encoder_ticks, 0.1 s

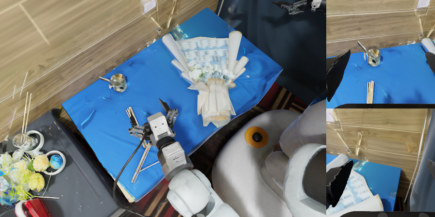R joints -95 62 71 134 40 -33 -23, 425 -341 298, 94 23 -25, 24 -97 0, 92. L joints 103 -55 -72 -134 -48 28 17, 418 323 286, 92 -28 -29, -29 -96 0, 92. Camera 165 466 930, 29 -25 -92, -67 -75 -1
968,2756,2861,3574,2499,1667,1783,92,3218,1422,1234,520,1499,2364,2245,92

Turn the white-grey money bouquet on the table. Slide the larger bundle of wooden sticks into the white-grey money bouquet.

969,2749,2857,3572,2499,1664,1779,92,3218,1425,1233,521,1500,2369,2244,84
